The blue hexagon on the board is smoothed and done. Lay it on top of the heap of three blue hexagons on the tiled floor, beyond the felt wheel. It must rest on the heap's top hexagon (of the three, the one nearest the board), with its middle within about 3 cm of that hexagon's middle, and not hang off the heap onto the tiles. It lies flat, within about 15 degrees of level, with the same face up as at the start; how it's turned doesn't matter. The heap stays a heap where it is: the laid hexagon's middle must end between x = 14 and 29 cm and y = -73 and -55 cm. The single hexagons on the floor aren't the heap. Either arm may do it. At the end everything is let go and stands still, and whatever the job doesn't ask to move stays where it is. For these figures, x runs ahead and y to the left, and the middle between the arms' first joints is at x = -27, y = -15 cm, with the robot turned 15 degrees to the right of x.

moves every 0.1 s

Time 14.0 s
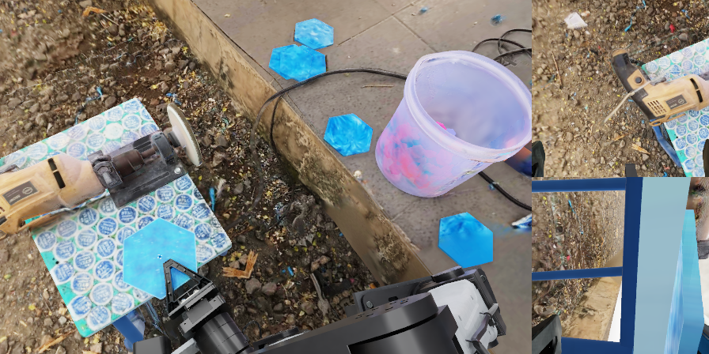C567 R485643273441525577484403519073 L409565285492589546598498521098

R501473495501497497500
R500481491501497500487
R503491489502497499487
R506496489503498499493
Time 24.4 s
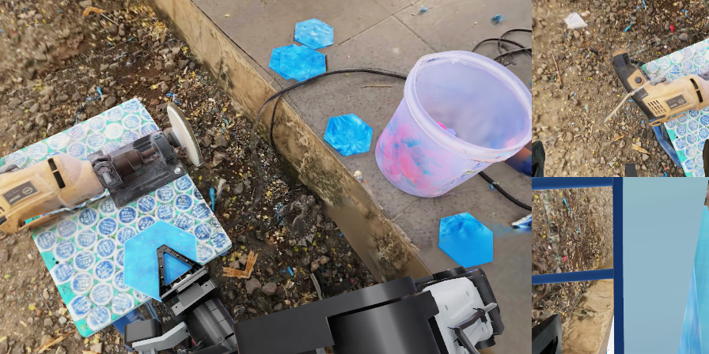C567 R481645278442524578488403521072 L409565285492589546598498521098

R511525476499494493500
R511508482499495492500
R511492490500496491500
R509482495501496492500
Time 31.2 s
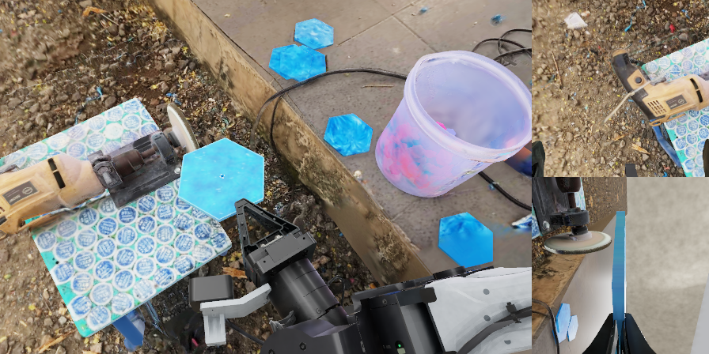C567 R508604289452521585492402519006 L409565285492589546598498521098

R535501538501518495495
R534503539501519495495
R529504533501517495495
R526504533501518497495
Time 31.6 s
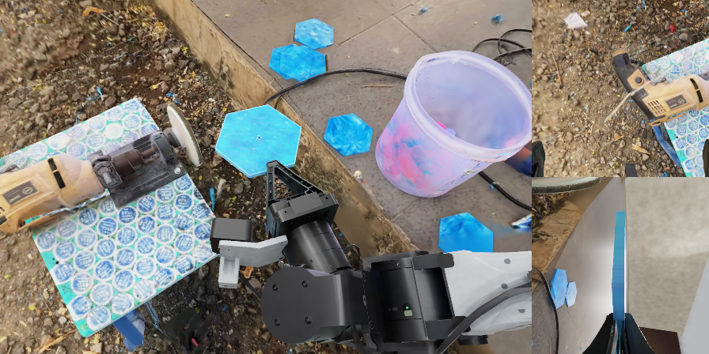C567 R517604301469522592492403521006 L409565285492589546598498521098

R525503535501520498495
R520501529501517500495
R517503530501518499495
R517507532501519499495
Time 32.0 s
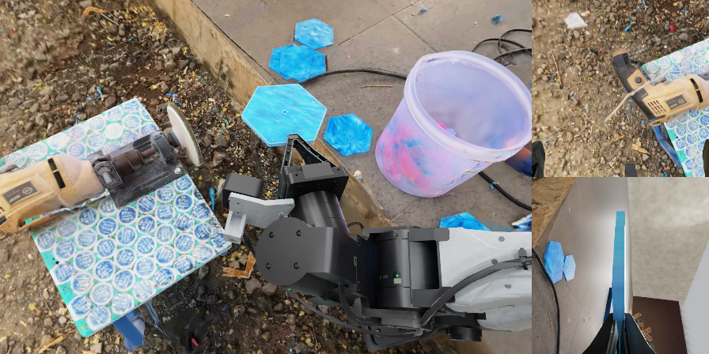C567 R524604311487523596495403523006 L409565285492589546598498521098

R515507528501517499495
R515509529502518500495
R514509531503518502495
R512507529503517503495
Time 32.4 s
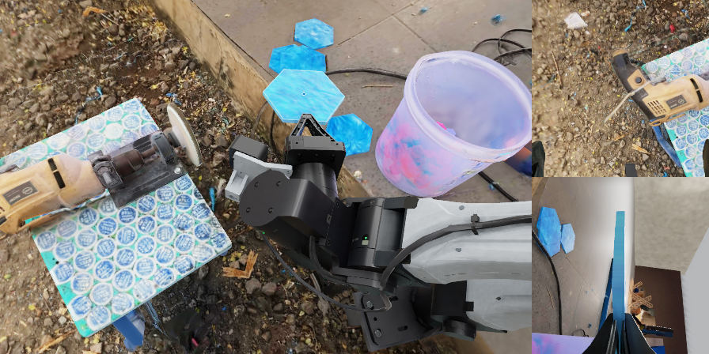C567 R530608321506524597495403524006 L409565285492589546598498521098

R511509530503517504495
R509510532504518505495
R509511532504518504495
R511515532504518504495
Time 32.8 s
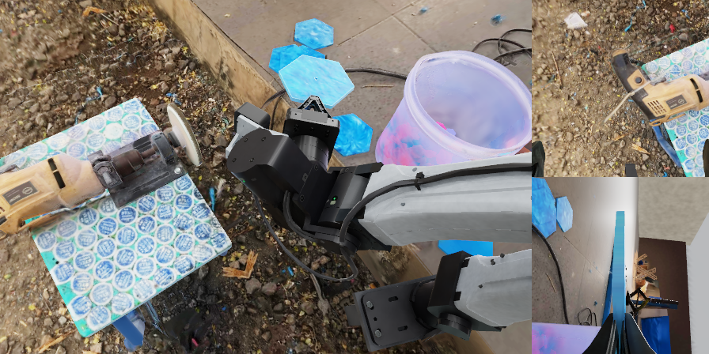C567 R533612331522524594499403525006 L409565285492589546598498521098

R510517532504517504495
R510520534504518503495
R509524535504517503495
R508525534504516503495
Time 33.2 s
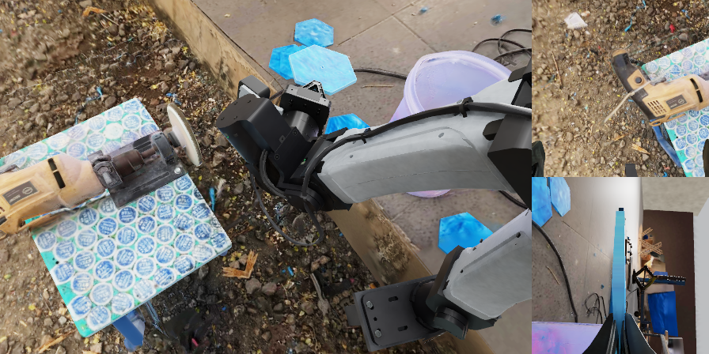C567 R536618343537524590504403525006 L409565285492589546598498521098

R508528534504516502495
R506520523504512501495
R505522522504511501495
R505525523504510500495
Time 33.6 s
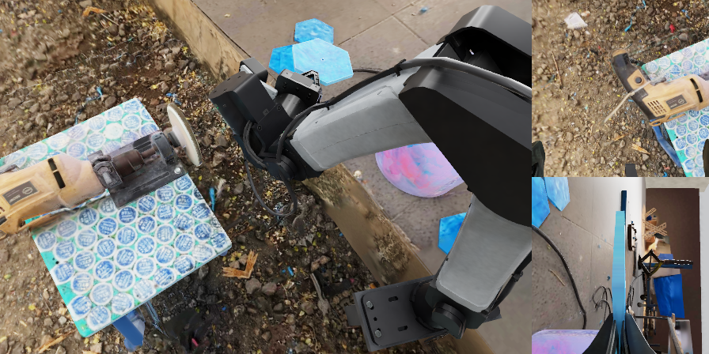C567 R537624352547524585509403523006 L409565285492589546598498521098

R505533529503512499495
R506527521503510499495
R503527520503509499495
R502528520502508498495
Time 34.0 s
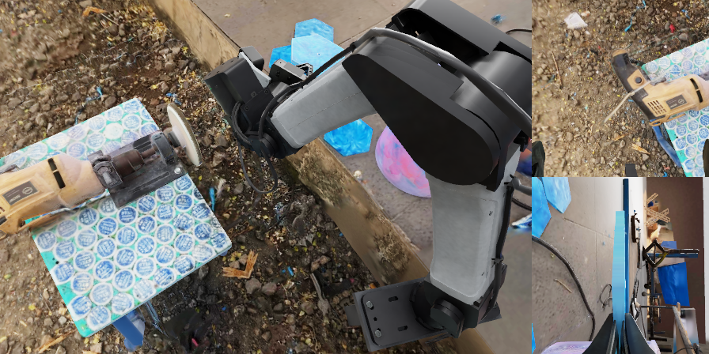C567 R536631361553524582512403520006 L409565285492589546598498521098

R501536526501509497495
R505532516500507496495
R504533515499507496495
R501535516499506496495
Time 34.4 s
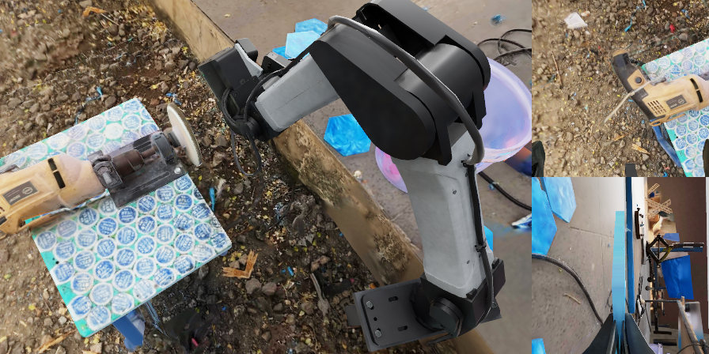C567 R534638370557523579515403518006 L409565285492589546598498521098

R497540524500507496495
R503536514499506495495
R504537512498505494495
R501537512497504494495
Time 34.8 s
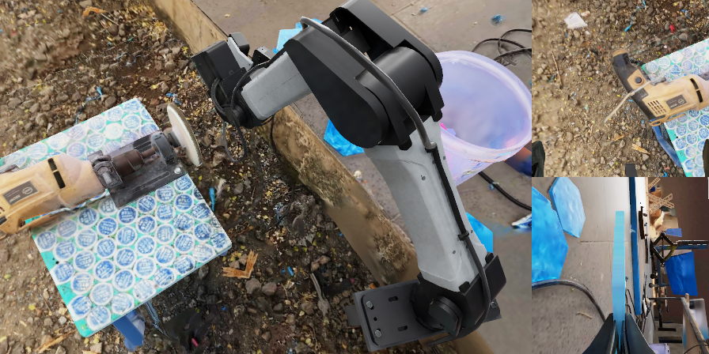C567 R531645378559523577516403516006 L409565285492589546598498521098

R497538516498504495495
R500537512497504494495
R503535507496504493495
R504533504496503493495
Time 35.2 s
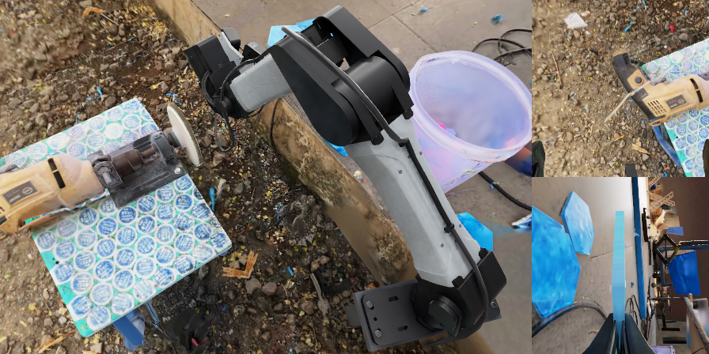C567 R528651385560523576517403515006 L409565285492589546598498521098

R504531502496503493495
R505529499496503493495
R506528498496502493495
R507526497497502494495
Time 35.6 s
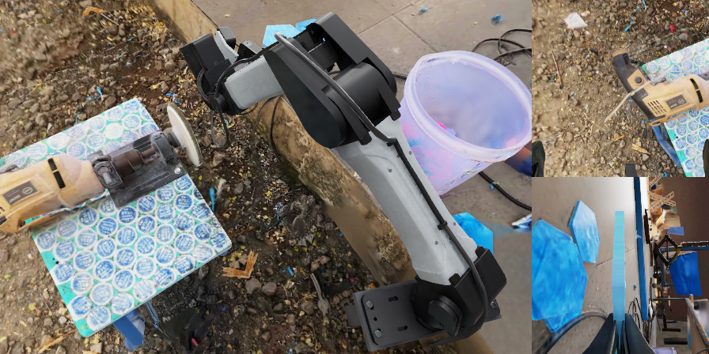C567 R526654388561523576517403516006 L409565285492589546598498521098

R507527497497502494495
R506527498497503494495
R505526498497502494495
R507524495497502494495
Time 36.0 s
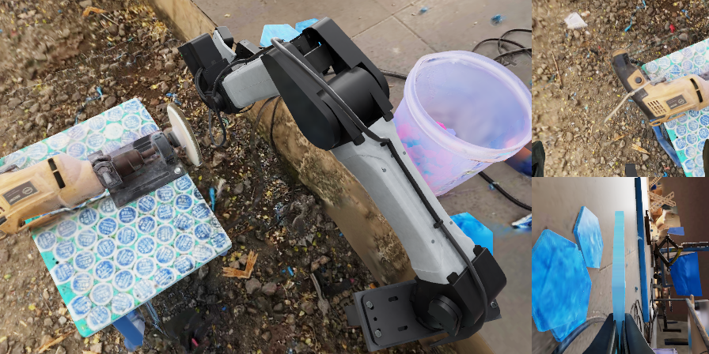C567 R525656390561523576517403515006 L409565285492589546598498521098

R510523492496502494495
R510522492496502494495
R510522492497502494495
R510521492497502494495
R510521492497502494495
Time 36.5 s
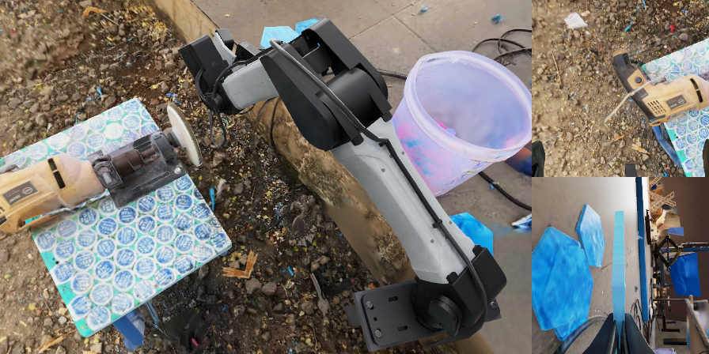C567 R526658389561523576516403517006 L409565285492589546598498521098

R509518493497502495495
R506510495499502496495
R503502498
R500497500
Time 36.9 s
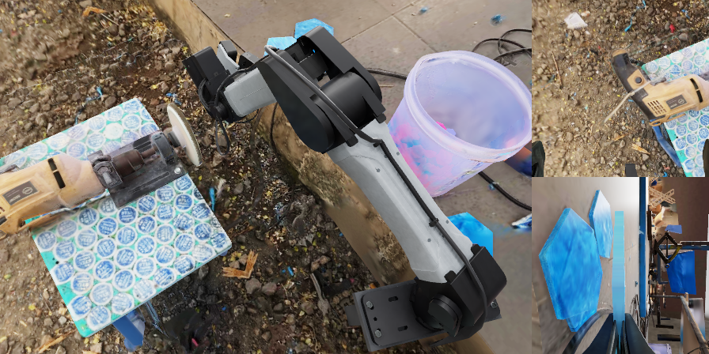C567 R528662388563522574512402518006 L409565285492589546598498521098

R499497500
hold
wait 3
R501507504
R502511507
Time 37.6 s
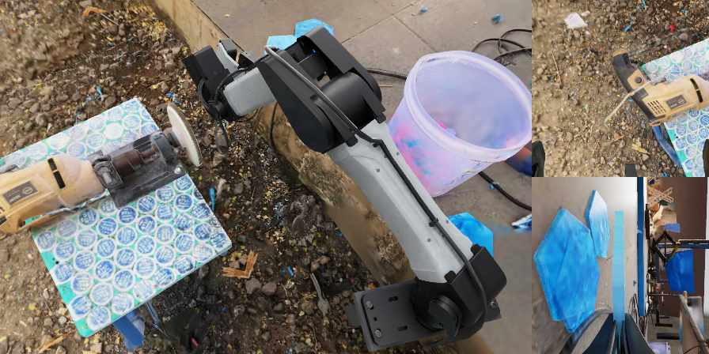C567 R528662388564521574511402518006 L409565285492589546598498521098

R503515509
R504515509
R503511509
R500506508501499503495
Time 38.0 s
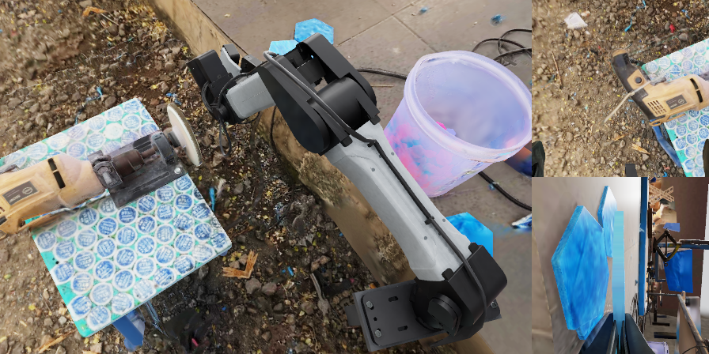C567 R530666390565521573509402520006 L409565285492589546598498521098

R498505507502499504495
R497506507502498504495
R497510506501498503495
R499512506501498503495
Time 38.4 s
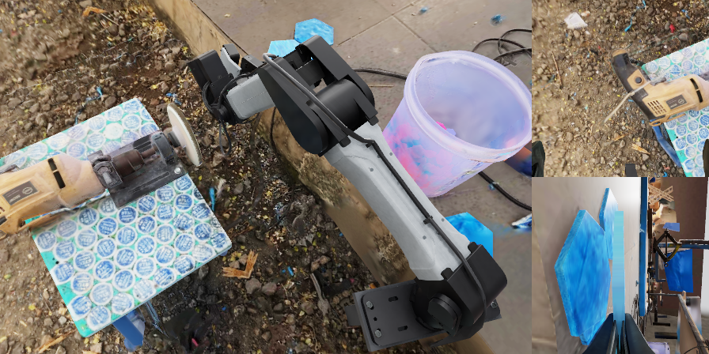C567 R530667390565520573509402519006 L409565285492589546598498521098

R498509505501499503495
R498505505501499504495
R497501505502499504495
R498501504501498504495
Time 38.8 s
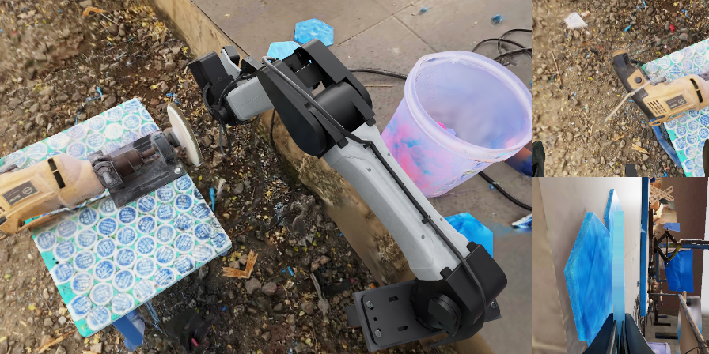C567 R530669391565520573509402519006 L409565285492589546598498521098

R498502504501498503495
R498502503501498503495
R499502503500499503495
R499503502
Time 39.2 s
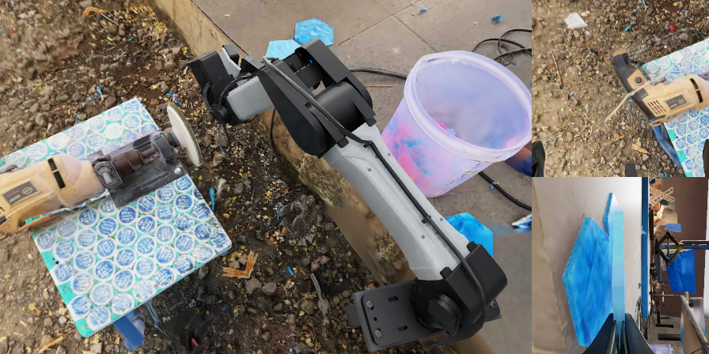C567 R529669392564521574511402518006 L409565285492589546598498521098

R500503501
hold
hold
hold
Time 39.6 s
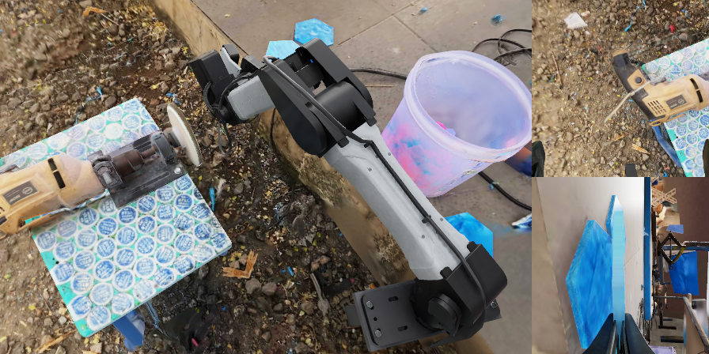C567 R529669392563522574512402518006 L409565285492589546598498521098

hold
hold
R500500499500500499540
R500500499500500499540
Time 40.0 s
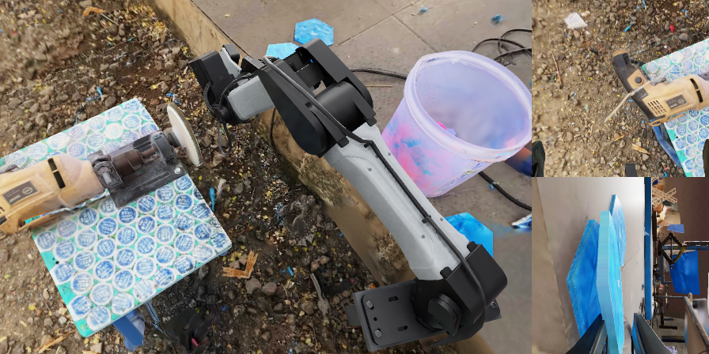C567 R529669392564522574513402518030 L409565285492589546598498521098

R500500500500500499540
R500500500500500499529
R500500500500500499522
R500500499500500499508
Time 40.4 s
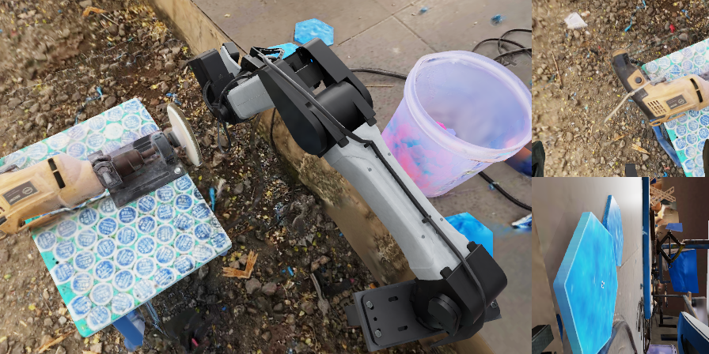C567 R529668392564521574513402517071 L409565285492589546598498521098

R500503498
R500503498
R500503499
R495503492
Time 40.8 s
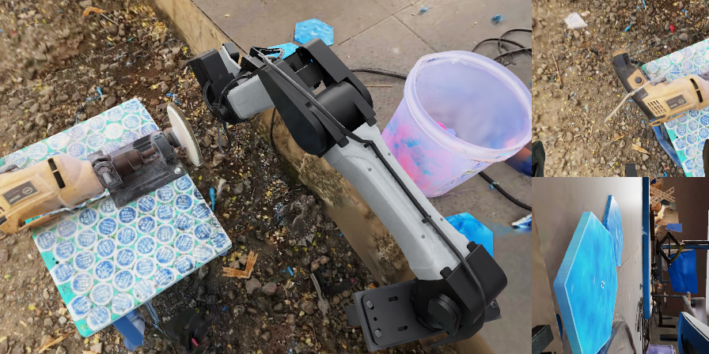C567 R529668392564521574512402517071 L409565285492589546598498521098

R490503486
R484501478
R481500473
R481499476
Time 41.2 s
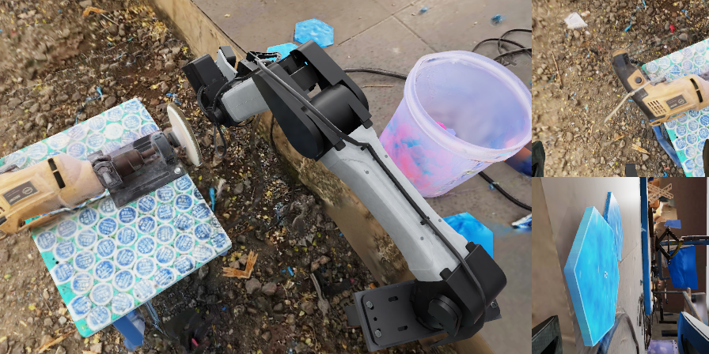C567 R526669388565520574513402516071 L409565285492589546598498521098

R483484478497499499500
R486464483
R490461490
R490459497503501503500
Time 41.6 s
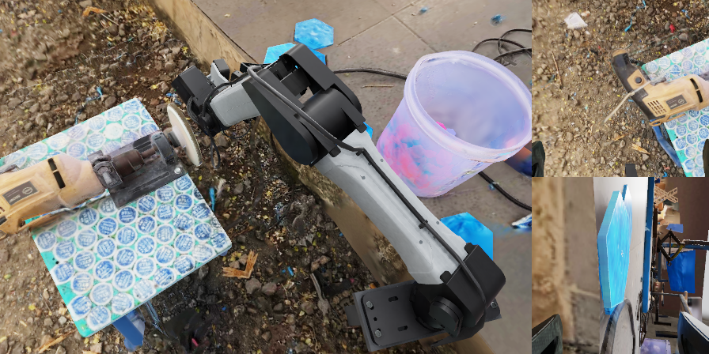C567 R524669382565523573510403521071 L409565285492589546598498521098

R490463501505500503500
R492469500504500503500
R493473500503500502500
R491472501503500502500
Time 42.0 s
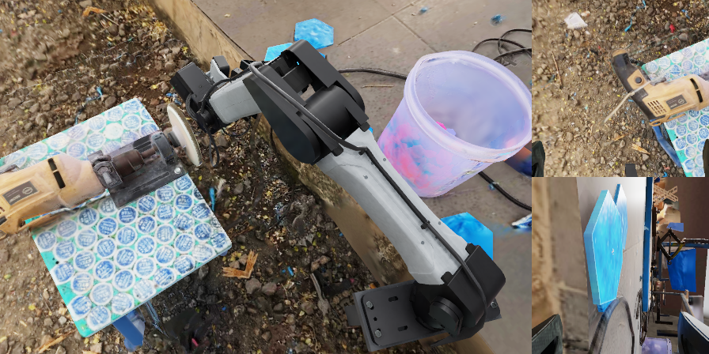C567 R524667382565523573511403521071 L409565285492589546598498521098

R490472503504500502500
R492478502504500502500
R496487501
R501496500
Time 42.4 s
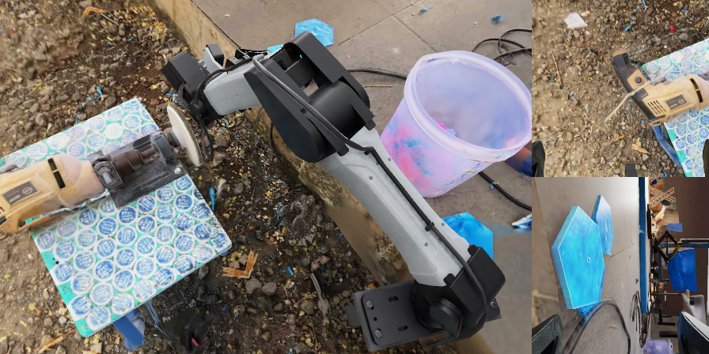C567 R521660383564522574514402517071 L409565285492589546598498521098

R503502499
R503502499
R502503500
R502503500
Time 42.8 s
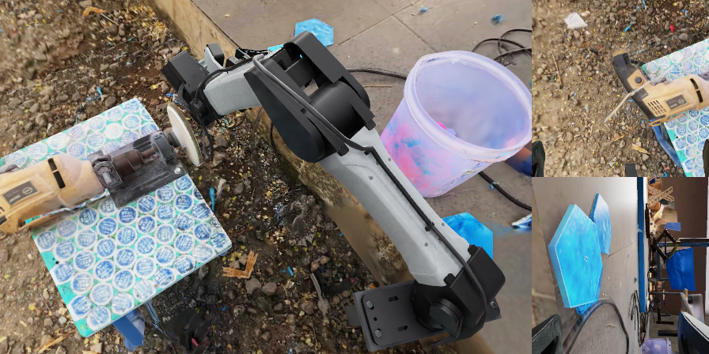C567 R521660383564521574513402517071 L409565285492589546598498521098

R502503500
R502503500
R502503500
R502503500
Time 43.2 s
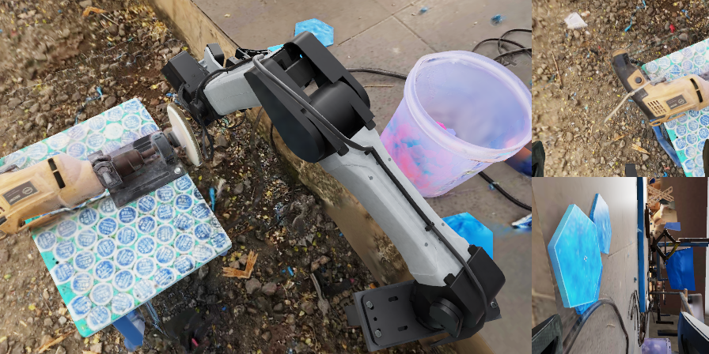C567 R521660383564521574513402517071 L409565285492589546598498521098

R502503500
R501503499
R501504499
R501503499
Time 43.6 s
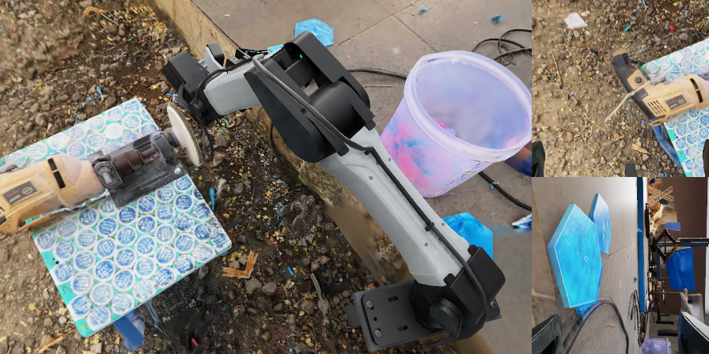C567 R521660383564521574513402517071 L409565285492589546598498521098

R501503499
R501503499
R501503499
R501503499
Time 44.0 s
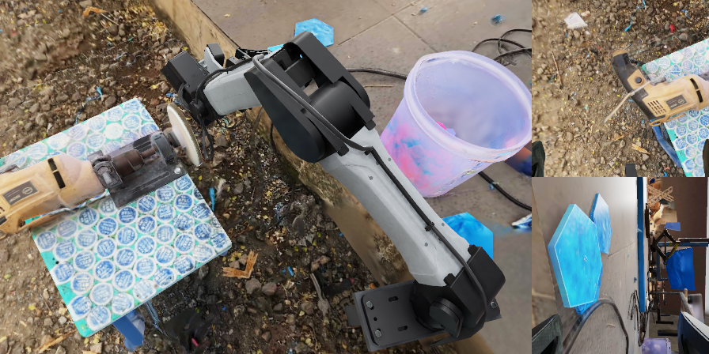C567 R521660383564521574513402517071 L409565285492589546598498521098

R501503499
R500503500
R500502500
done
